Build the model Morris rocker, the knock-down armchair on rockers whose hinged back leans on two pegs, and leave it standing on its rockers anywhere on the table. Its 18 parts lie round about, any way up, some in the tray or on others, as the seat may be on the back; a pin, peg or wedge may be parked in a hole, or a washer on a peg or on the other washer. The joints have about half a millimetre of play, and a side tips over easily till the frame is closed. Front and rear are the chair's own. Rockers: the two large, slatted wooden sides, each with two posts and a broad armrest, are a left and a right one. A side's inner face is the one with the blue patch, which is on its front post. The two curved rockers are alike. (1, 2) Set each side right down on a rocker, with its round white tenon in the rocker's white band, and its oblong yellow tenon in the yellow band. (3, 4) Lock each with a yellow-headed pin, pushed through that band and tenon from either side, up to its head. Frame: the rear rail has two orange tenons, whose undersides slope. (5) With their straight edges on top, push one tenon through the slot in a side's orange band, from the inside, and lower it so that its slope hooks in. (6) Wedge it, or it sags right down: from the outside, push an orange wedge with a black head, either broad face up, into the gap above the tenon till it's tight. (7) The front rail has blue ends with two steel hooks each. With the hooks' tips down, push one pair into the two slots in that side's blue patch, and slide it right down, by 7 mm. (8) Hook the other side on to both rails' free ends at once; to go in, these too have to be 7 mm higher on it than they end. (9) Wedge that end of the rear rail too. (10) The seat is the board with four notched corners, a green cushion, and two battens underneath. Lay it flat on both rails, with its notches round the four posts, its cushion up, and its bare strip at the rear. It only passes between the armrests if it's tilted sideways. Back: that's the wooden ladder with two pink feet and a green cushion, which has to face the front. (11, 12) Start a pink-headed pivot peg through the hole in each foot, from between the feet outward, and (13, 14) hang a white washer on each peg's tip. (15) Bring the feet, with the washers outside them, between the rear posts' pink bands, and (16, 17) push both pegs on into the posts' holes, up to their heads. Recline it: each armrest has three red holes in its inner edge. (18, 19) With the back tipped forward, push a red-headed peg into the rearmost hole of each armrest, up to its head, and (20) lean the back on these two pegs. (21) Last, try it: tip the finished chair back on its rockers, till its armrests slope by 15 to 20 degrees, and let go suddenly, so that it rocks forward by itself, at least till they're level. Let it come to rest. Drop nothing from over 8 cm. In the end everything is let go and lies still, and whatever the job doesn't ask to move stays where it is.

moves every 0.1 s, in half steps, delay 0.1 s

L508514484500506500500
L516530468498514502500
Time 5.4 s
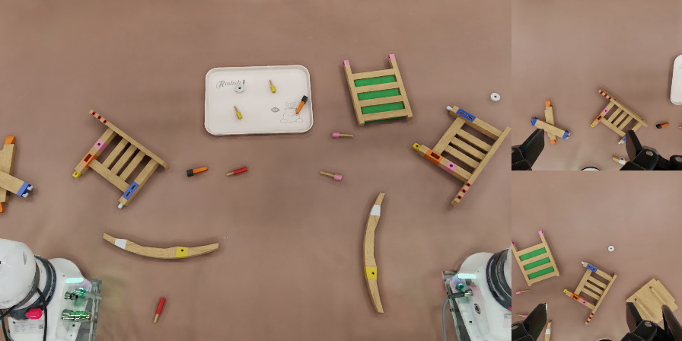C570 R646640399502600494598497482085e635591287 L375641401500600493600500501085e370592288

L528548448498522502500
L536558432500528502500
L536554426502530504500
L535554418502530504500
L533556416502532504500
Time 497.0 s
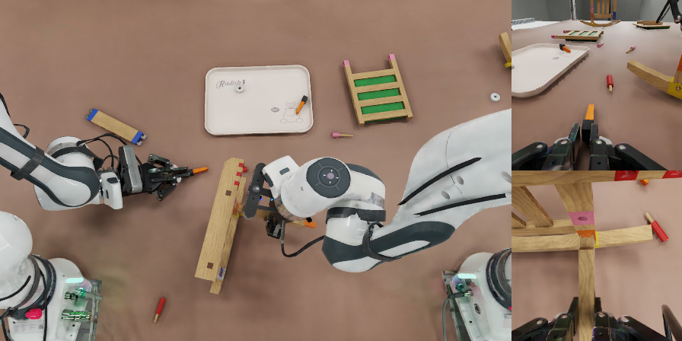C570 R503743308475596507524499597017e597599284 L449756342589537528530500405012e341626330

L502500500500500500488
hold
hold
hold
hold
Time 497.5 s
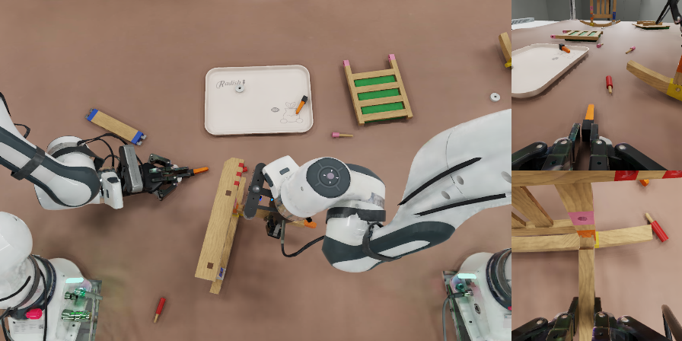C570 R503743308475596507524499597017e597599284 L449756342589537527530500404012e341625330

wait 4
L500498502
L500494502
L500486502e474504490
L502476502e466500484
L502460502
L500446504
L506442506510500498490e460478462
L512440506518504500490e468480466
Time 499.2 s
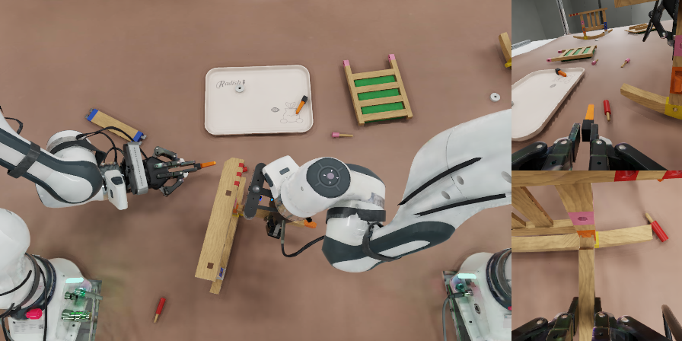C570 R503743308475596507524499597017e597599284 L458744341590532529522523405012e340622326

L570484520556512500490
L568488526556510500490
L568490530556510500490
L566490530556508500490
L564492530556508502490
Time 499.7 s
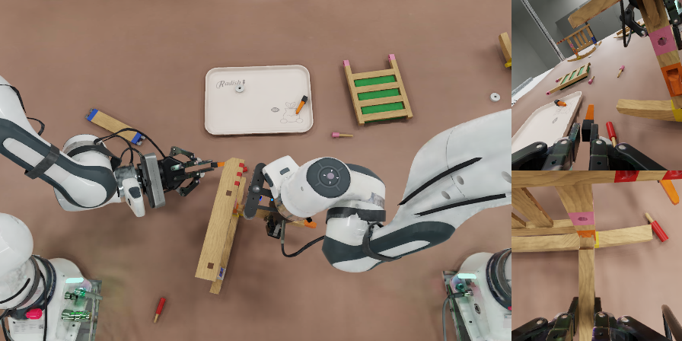C570 R503743308475597507524499597017e597599284 L469740342593524530513554417012e350622330

L560492528556508502490
L558492528556508502490
L552492530554508504490
L548494530554508504490
L540492532554508506490
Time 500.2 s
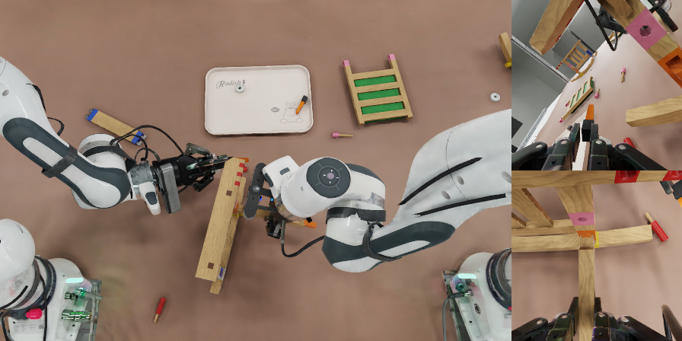C570 R503743308475597507524499597017e597599284 L479737343594517528504579439012e358622333

L536490532554510506490
L528488532554510506490
L522486530554512508490
L516482528554516508490
L510478526556518510490
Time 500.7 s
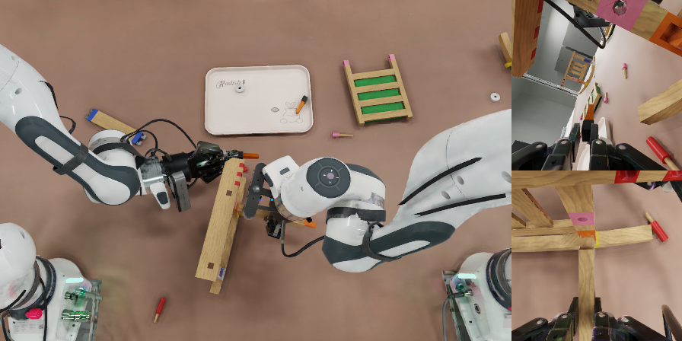C570 R503743308475597507524499597017e597599284 L484735346595514527495594467012e363621333

L504476524556520510490
L498476524556522510490
L492476520556524510490
L490476520556524510490
L486478518556522508490
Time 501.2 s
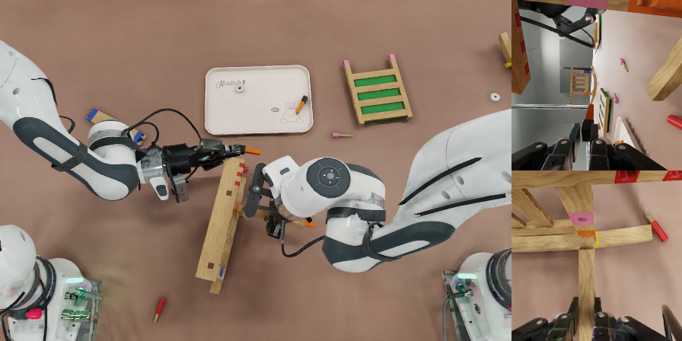C570 R503743308475597507524499597017e597599284 L485730348597513519487599499012e366616328

L484480518556522508490
L484480516556522506490
L482480514556524504490
L482480512556522502490
L482480512556522500490
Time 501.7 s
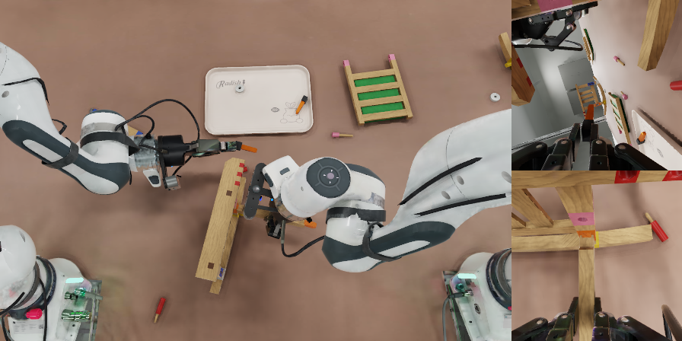C570 R503743308475597507524499597017e597599284 L482725348599513511484593533012e368610323

L482482510556522500490
L482482508558522498490
L480484506558520498490
L480484506558520496490
L478486502556518494490
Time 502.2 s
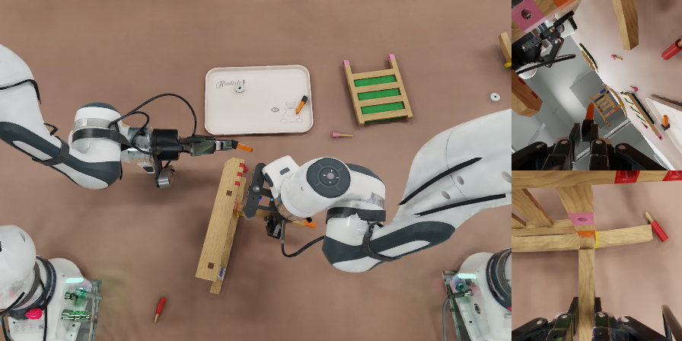C570 R503743308475597507524499597017e597599284 L480722347599511503490577563012e368607320

L476488502556518494490
L476490500556518494490e500498498
L474492498556518492490
L474494494556518492490
L472496490556518492490
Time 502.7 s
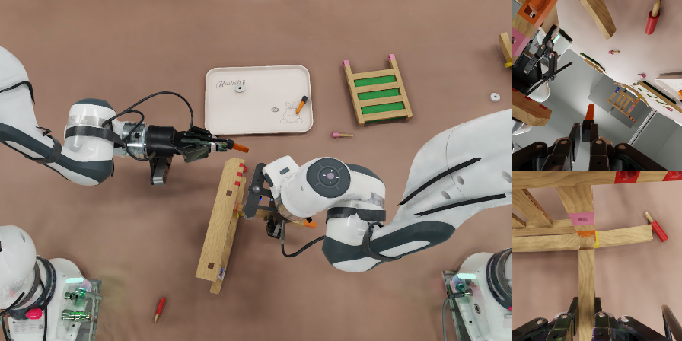C570 R503743308475597507524499597017e597599284 L478719346600509496499552586012e368606318

L472498488556518492490
L470500486556518490490
L470502484556518490490
L468504482556516490490
L468506482556516488490
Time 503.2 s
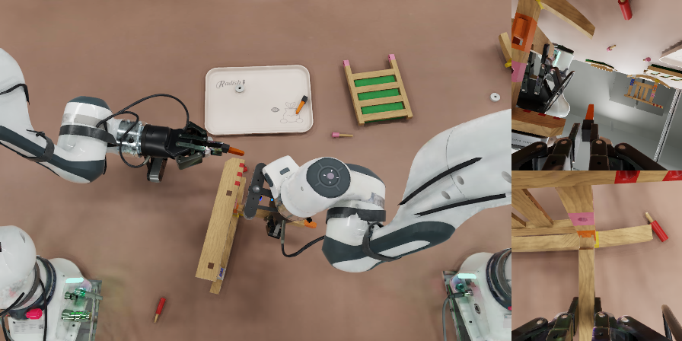C570 R503743308475597507524499597017e597599284 L475718343599507488510520597012e368606318

L466508478556516488490
L464510476556516486490
L464512476556516486490
L462514476556516486490
L464516476554516484490
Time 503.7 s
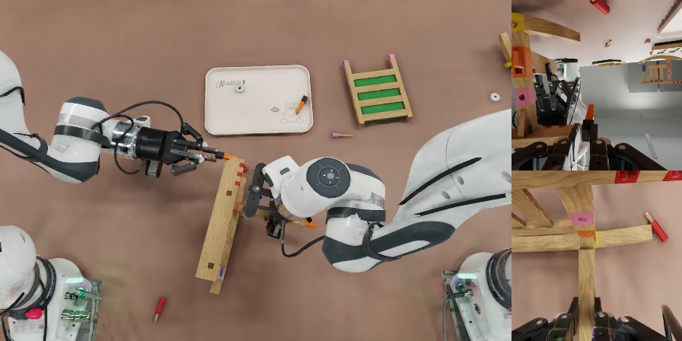C570 R503743308475597507524499597017e597599284 L472719338598506481520486597012e367606318

L464516474554516484490
L464518474554516482490e488516520
L464522474554516482490
L464524474552516480490
L466528472552516480490
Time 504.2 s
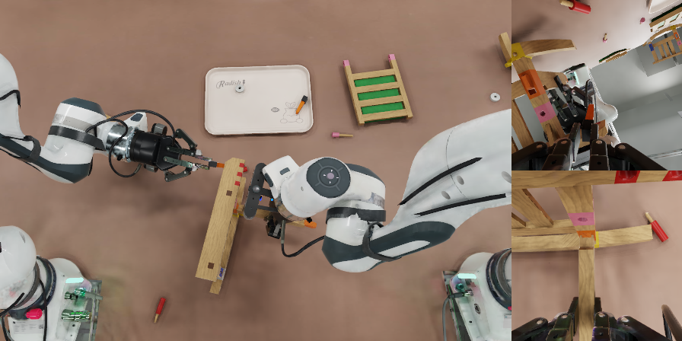C570 R503743308475597507524499597017e597599284 L468720333596506474526453585012e367606318

L468530472552516480490
L474526480536512484490
L476528480532512482490
L478528482532512482490
L478528482532512482490
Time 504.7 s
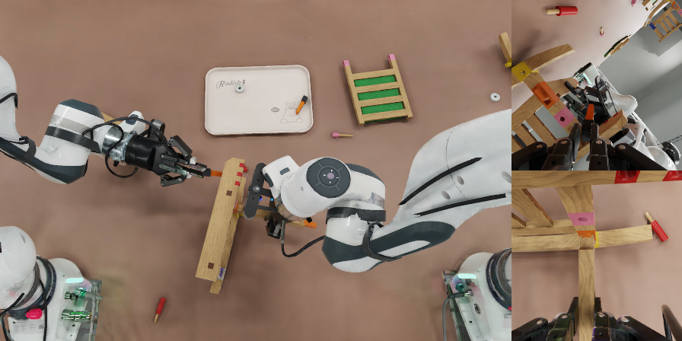C570 R503743308475597507524499597017e597599284 L465722329595507468528432568012e366607319

L482524490522508486490
L482524492522508486490
L482526492524510486490
L480528490526510484490
L482528492524510484490
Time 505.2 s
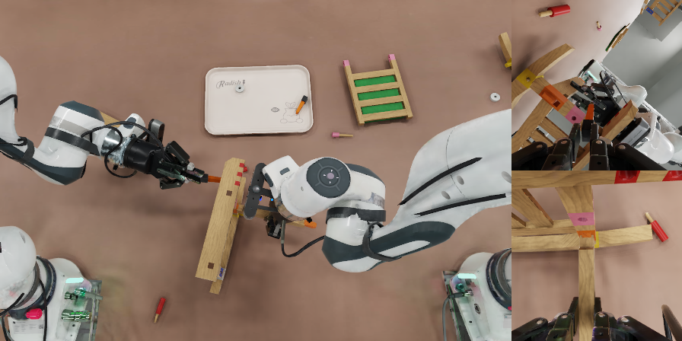C570 R503743308475597507524499597017e597599284 L463724326593507465527421556012e366608320

L484526496518508486490
L488522502510506490490
L490520506506504492490
L490520508504504492490
L490520506504504492490
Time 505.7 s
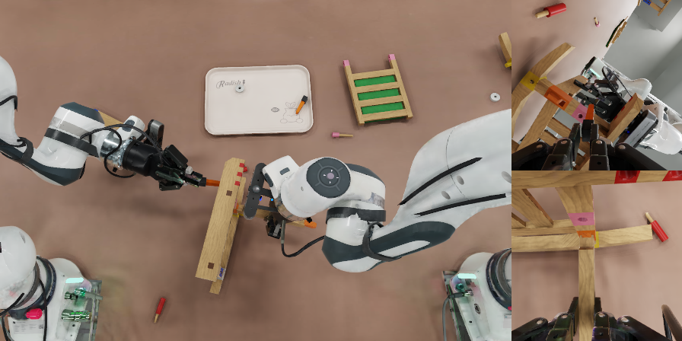C570 R503743308475597507524499597017e597599284 L462724325593507464526418550012e365609322

L490520506504502492490
L494518506502502492490
L498512502500500494490
L500506500
hold
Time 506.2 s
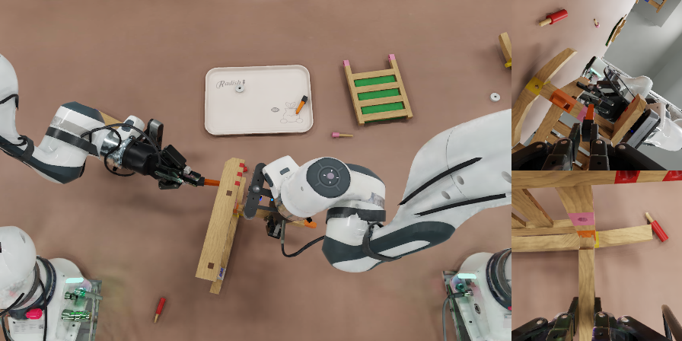C570 R503743308475597507524499597017e597599284 L461727326593505463524416548012e364612324

L500496498
L498494498
L498494498
L498494500
L496494500
L496496500
L496496500
L498496498
L498496498
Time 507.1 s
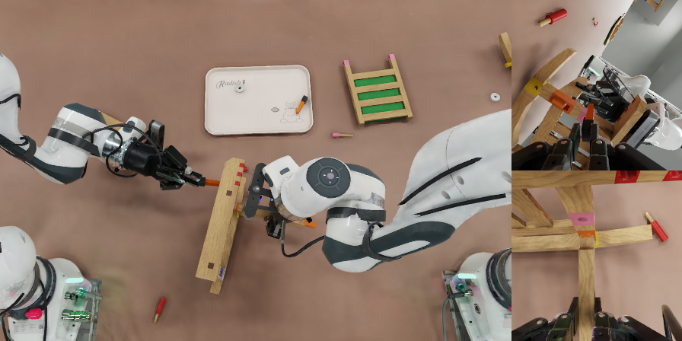C570 R503743308475597507524499597017e597599284 L462727326593504463523416548012e364613326

L498496496
L498498494
L494506488512504496490
L488514482526510488490
L486520480538514482490
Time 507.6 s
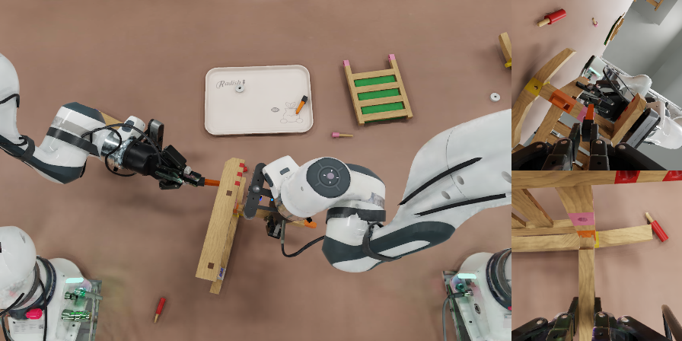C570 R503743308475597507524499597017e597599284 L461727325592505461523413543012e364612325

L484526480544514480490
L486532484546514478490
L486538486546516476490
L492544486542514476490
L498550492540514476490
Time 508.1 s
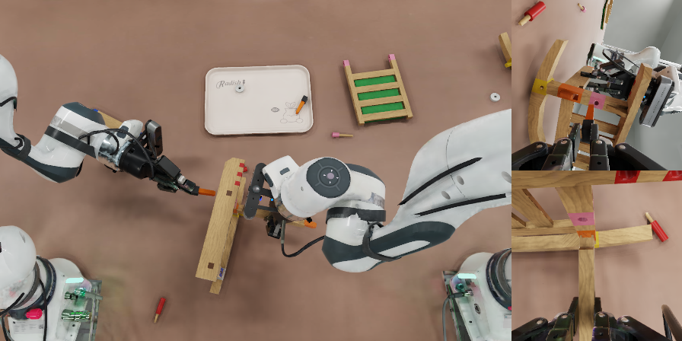C570 R503743308475597507524499597017e597599284 L457729320588507453515402514012e363613326

L510550498530510482490
L516548502520506486490
L522546504514504490490
L522540502510504492490
L526538502506504496490
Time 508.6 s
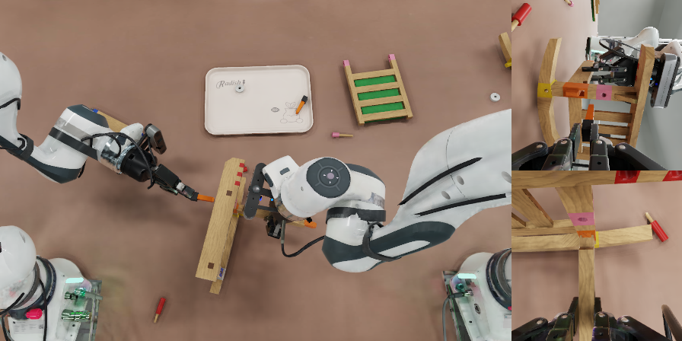C570 R503743308475597507524499597017e597599284 L457733318586506450507400500012e362617329

L528538502
L532538500
L530536500
L526532502
L522530504
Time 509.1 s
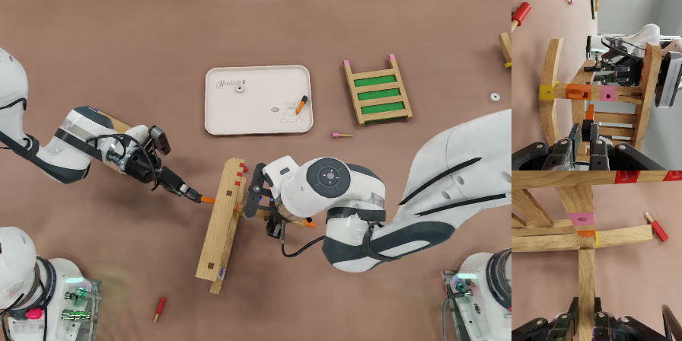C570 R503743308475597507524499597017e597599284 L459734318586506449507400500012e363619331

L518528506
L518528506
L518528506
L518524504
L514518502
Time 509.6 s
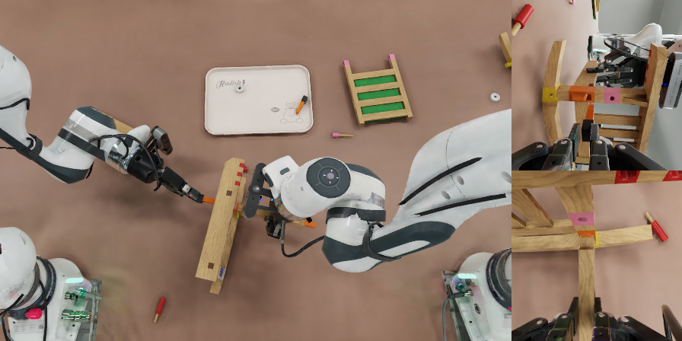C570 R503743308475597507524499597017e597599284 L460736318586507449507400498012e363620332

L508510502
L502504502
L496498502
L494496502
L494496502
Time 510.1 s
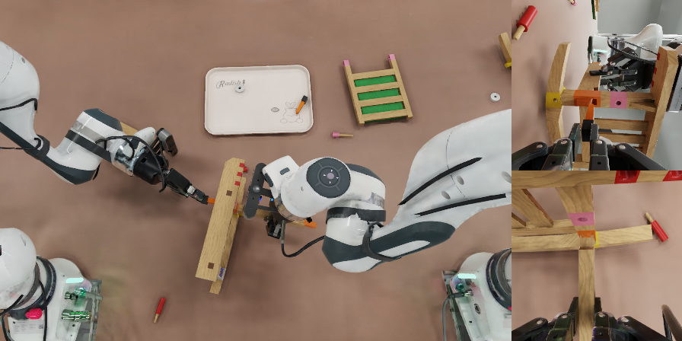C570 R503743308475597507524499597017e597599284 L462739319586506449506400499012e363623334

L494496502
L494494500
L494494500
L496494500
L496494498
L496494498
L498494496
L498496494
L498496492
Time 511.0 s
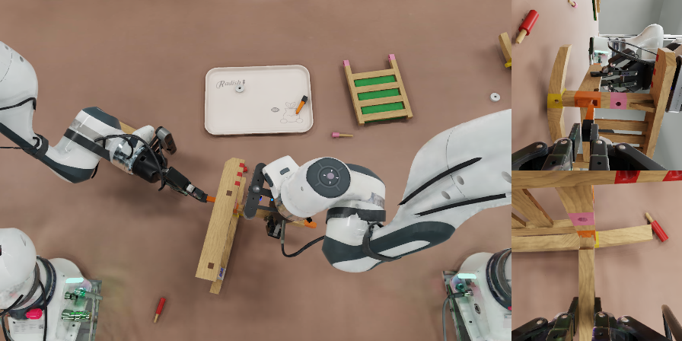C570 R503743308475597507524499597017e597599284 L461738319586507449506400498012e364623334

L498496494
L500496498
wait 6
L504500502
L506500502
L510500500
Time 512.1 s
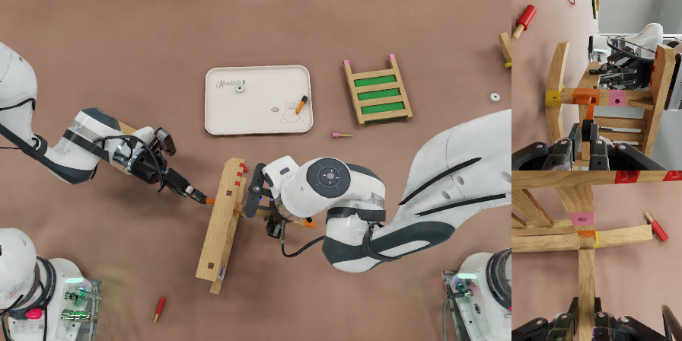C570 R503743308475597507524499597017e597599284 L461738318586506449506400498012e364622333

L512500498502500502490
L516500498
L518500494
L520502492
L518504492
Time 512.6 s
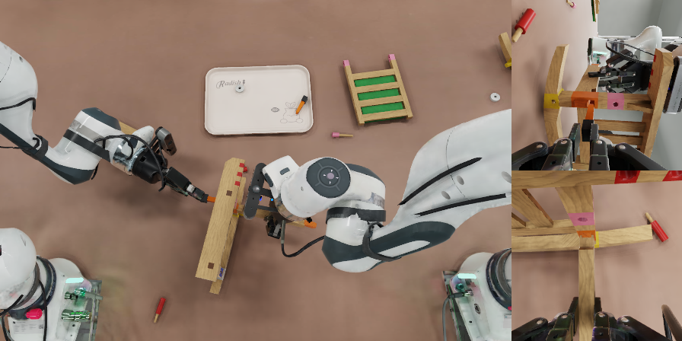C570 R503743308475597507524499597017e597599284 L462737319586506450506400499012e364622333

L518506492
L516508492
L516508494
L514508494
L514508496
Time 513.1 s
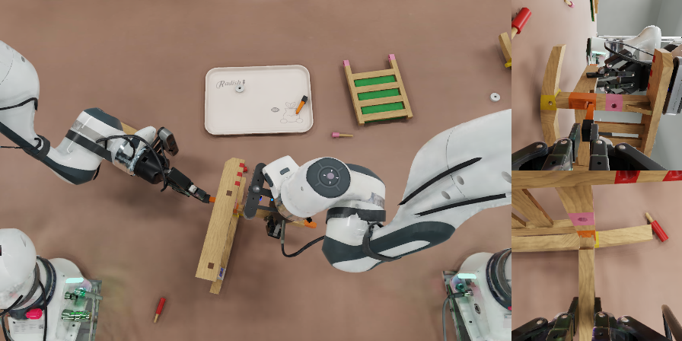C570 R503743308475597507524499597017e597599284 L463737318586505450506400499012e364622333

L514508496
L514508496
L514506494
L512508494
L510508492
L508508492
L506510494
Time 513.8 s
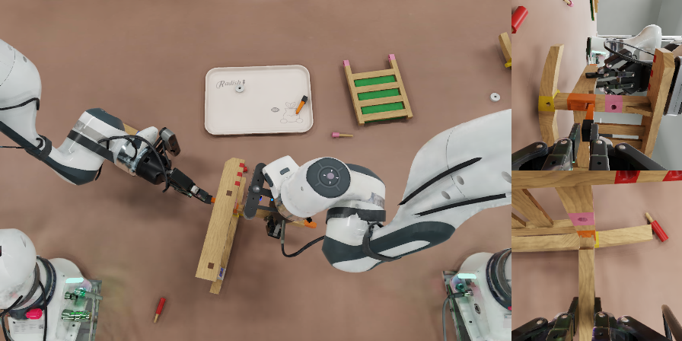C570 R503743308475597507524499597017e597599284 L465736318586506449506400499012e365622333

L506510494
L506512494
L506512496
L508512498
L508510498
L508510500
L510508500
L510506502
L510506500
L510506500
L508506498
L508506496
L508506496
L510508494
L510508494
L512508494
L512510496
L514510496
L514510494
L514510494
L514510494
L514510494
L514508494
L514508494
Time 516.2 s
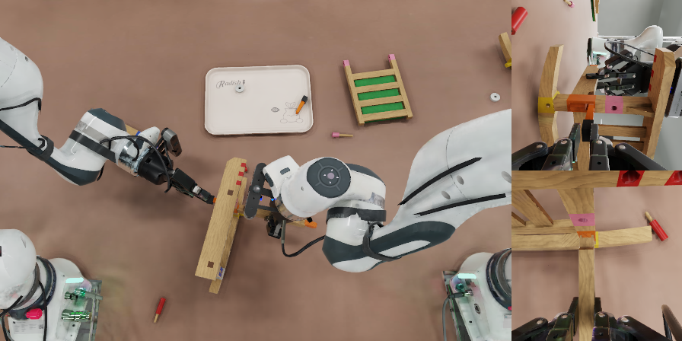C570 R504743309475597507524499597017e597599284 L466737318586507450507400498012e366622333

R496498500 L512508494
R494496500 L510506494
R494496500 L510506494
R494496500 L510506494
R494496500 L510506494
R494496500 L510506494
R494496500 L510506494
R494496500 L510506494
R494496500 L510506494
R494496500 L510506494
R494496500 L510506494
R494496500 L506506496
R494496500 L504504498
R494496500 L500504498
R494496500 L496502500
R494496500 L492500502
R494496500 L490500502500500500490
R494496500 L488500504500502502490
R494496500 L486502504498506504490
R494496500 L486502506498508504490
R496498500 L486504506496508506490
R498498502 L488504506496508504490
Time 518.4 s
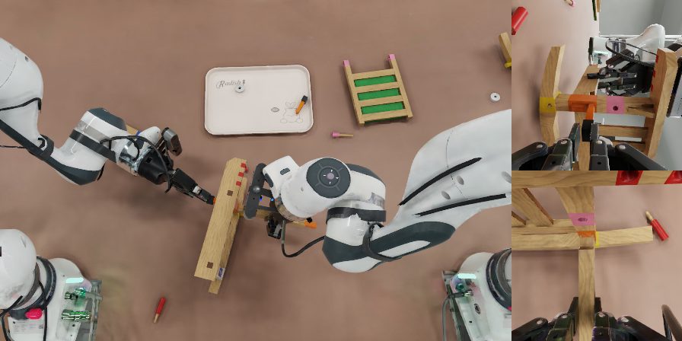C570 R504743308475597507524499597017e597599284 L466737318586508449508400498012e366621333

L490504506496508504490
L490504506498506502490
L492504504498506502490
R502502502 L492502504498506502490
R506504502 L494500504
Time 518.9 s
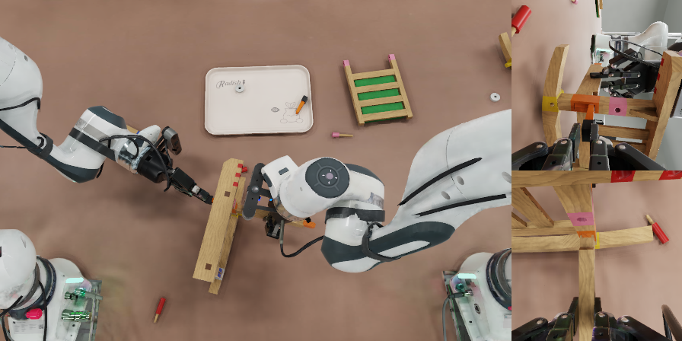C570 R503742308474596507524499597017e597599284 L465737318584509447509400498012e366621333

R506504502 L496500502
R506504502
R506504502
R508504502
R508504502
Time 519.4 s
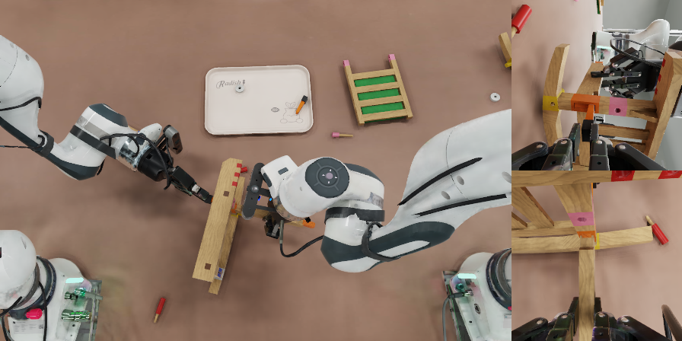C570 R502742308474596507524499597017e597599284 L465737319583509446510400498012e366621333

R508504502
R508504502
R508504500 L494504498500498496490
R508504500 L492506498502496492490
R508504500 L492506496502496490490
R508504500 L494508494504494488490
R508504500 L496506494504496488490
R508504500 L498506496504496490490
R506504500 L500504496504496492490
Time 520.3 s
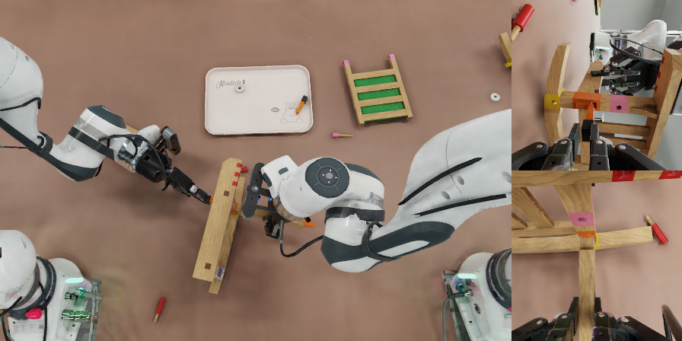C570 R503742308474596507524499597017e597599284 L463738318584507446507400498012e366622334

R506504500 L500502498504496492490
R504504500 L500500500504496492490
R504502500 L500500500504496492490
R504502500 L500500502502496494490
hold
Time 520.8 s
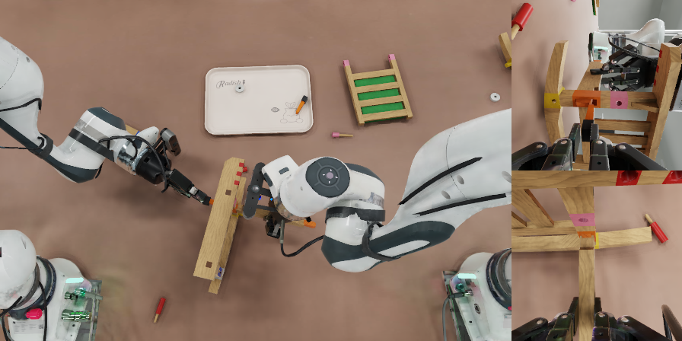C570 R503742309475596507524499597017e597599284 L463739318584506447505400497012e365624334

hold
L504496500
L506494500
L506496498
L504498498
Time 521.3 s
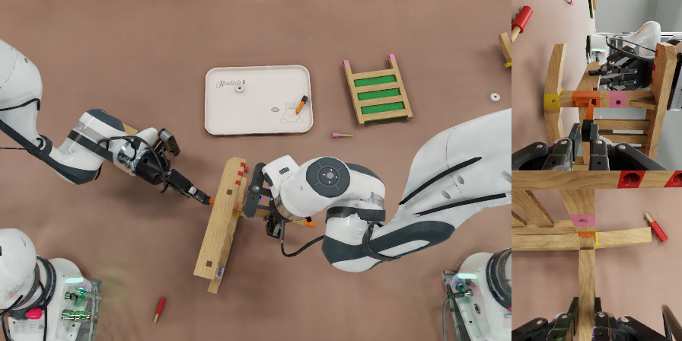C570 R503743309475597507524499597017e597599284 L463738318585504448503400497012e364625335

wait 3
L500500502500500504490
L502500504498502506490
L504498504496502508490
L506498504496504508490
L506496504496504508490
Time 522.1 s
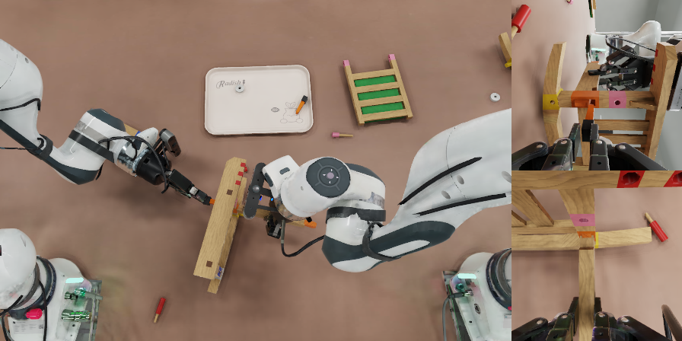C570 R503743309475597507524499597017e597599284 L464738318585505448504400498012e364625335

L508498504496504508490
L508498504498504508490
L508500504498504506490
L508498504500504506490
L506498504500504506490
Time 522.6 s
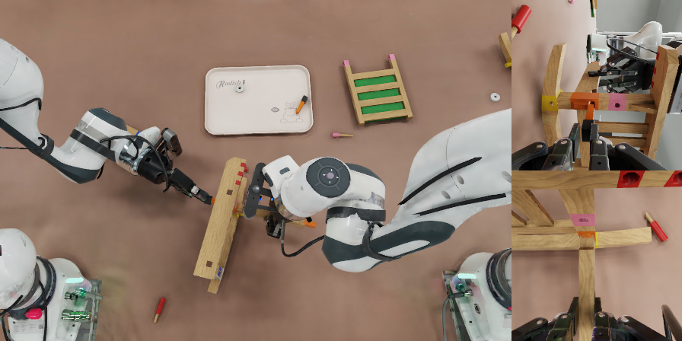C570 R503743309475597507524499597017e597599284 L465738318585505447505400499012e364625335

L506498502498504506490
L506496502498504506490
L506496500498504506490
L504496500500504506490
L504496498500504506490
L504498498500504506490
L502500496500504506490
L502500496500504506490
L502502496500504506490
L504504496500504506490
L504504496500504506490
L504506498500504506490
L506504498498504506490
L506504500498504506490
L506502502498504506490
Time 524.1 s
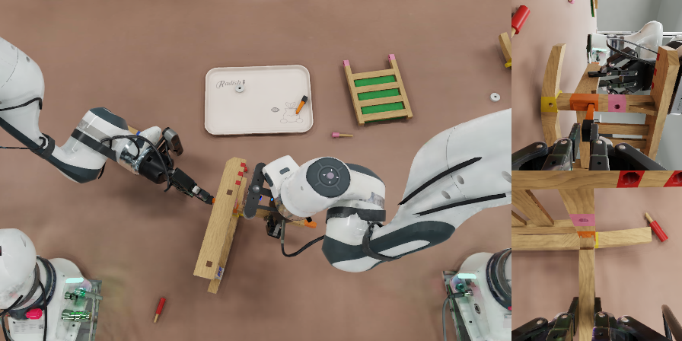C570 R503743309475597507524499597017e597599284 L465738318585505447505400499012e365624335

L508502502498504506490
L508500502
L508500502
L508498502
L508496500
L506496498
L506496498
L506498496
L504498496
L506500494
L506500494
L508502494
L510502496
L510502496
L512502498
L512502498
L512502500
L512502500
L512502500
L512502500
L512502500
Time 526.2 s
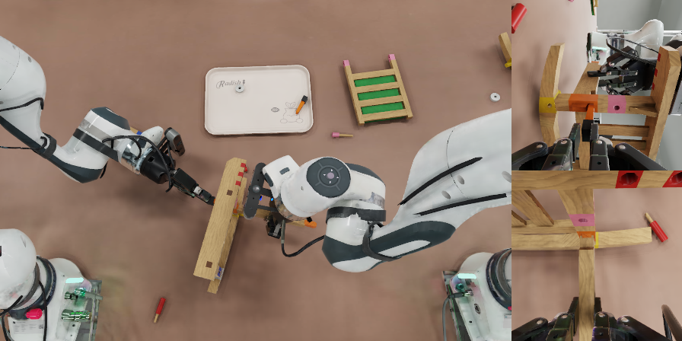C570 R504743309475597507524499597017e597599284 L466738318584506446506400499012e365624335

L510502500
L506500500
hold
L496500502
L492500502
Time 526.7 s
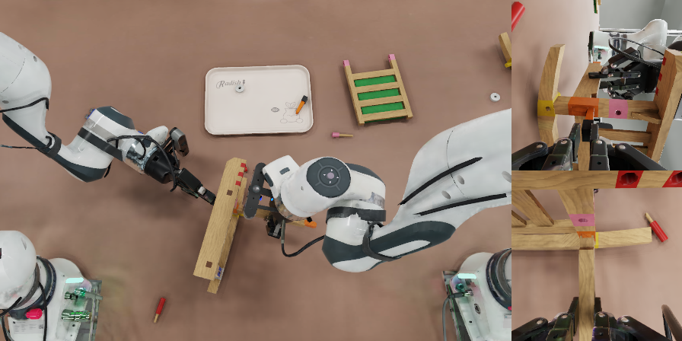C570 R504743309475597507524499597017e597599284 L469738317583507445508400499012e367624335

L492500502
L494500500
L494500500
L494500500
L494500500
L494500500
L496500498
hold
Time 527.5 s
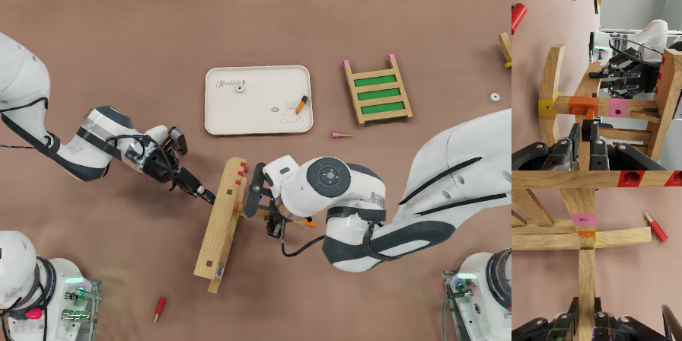C570 R504743309475597507524499597017e597599284 L468738318583507445508400499012e367624335

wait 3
L502500498
L504500498
L506500496
L508500496
L512500496
L516500494
L520502494
L522502494
L524502494502500498490
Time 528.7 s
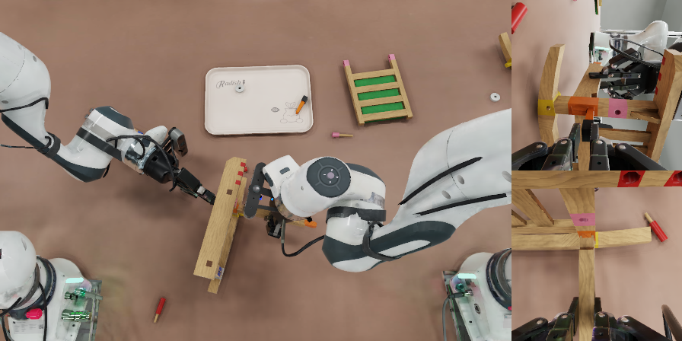C570 R504743309475597507524499597017e597599284 L468738317584507446508400500012e368623335

L524502494
R496500500 L526502494
R492500502 L526502494
R488500502 L528502494
R484500504 L530502492
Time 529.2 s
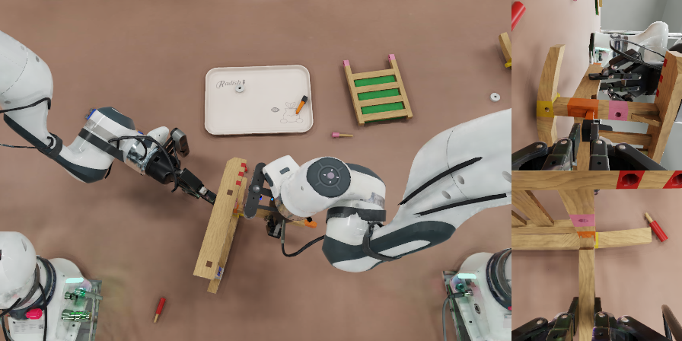C570 R504743309475597507524499597017e597599284 L469738317584507446509400501012e369623335

R482500504 L530502492
R480500504 L532502492
R480500504 L532502492
R480500504 L532502492
R480500504 L532502492
R480500504 L532502492
R478500504 L530502492
R478500504 L528502492
R476498504 L528502492
R476498504 L528502492
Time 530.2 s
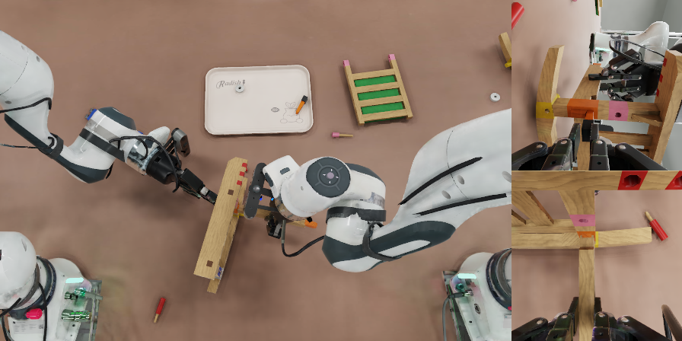C570 R504743309475597507524499597017e597599284 L470738317584507446509400500012e369623335

R476498504 L528502492
R478500504 L528502492
R478500504 L528502492
R478500504 L528502492
R478500504 L526502492
R478500504 L526502492
R478500504 L526502492
R478500504 L526502492
R478500504 L526502492
R478500504 L526502492
R476500504 L526502492
R476500504 L526502492
R476500504 L526502492
R476500504 L526502492
R476500504 L526502492
R476500504 L526502492
R476500504 L526502492
R476500504 L526502492
R476500504 L526502492
R476500504 L526502492
R476500504 L526500492
R474500506 L524500494
R474498506 L524500494
R474498506 L522500494500502498490
R474498506 L522498494
R472498506 L522498494
R472498506 L522498494
R472498506 L522498494
R472500506 L522498494
R472500506 L522498494
R472500506 L522498494
R472500506 L522498494
R472500506 L522498494
R472500506 L522498494
R472500506 L522498494
R472500506 L522498494
R472500506 L522498494
R472500506 L522498494
R472498506 L522498494
R472498506 L522498494
R472500506 L522498494
